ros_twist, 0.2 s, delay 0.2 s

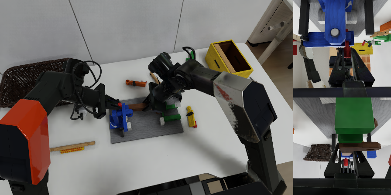R 348 -16 77, 4 59 -80, -100 9 1, 20. L 356 77 108, -5 -73 -68, 100 -6 -1, 12. Camera 43 44 671, 49 -11 -86, -22 -98 0

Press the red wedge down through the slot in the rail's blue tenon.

right_twist: {linear: {x: 0.000, y: 0.000, z: 0.000}, angular: {x: 0.00, y: 0.00, z: 0.00}}
right_gripper: {position: 0.008}
left_twist: {linear: {x: 0.001, y: -0.002, z: 0.025}, angular: {x: -0.04, y: -0.06, z: -0.02}}
left_gripper: {position: 0.025}
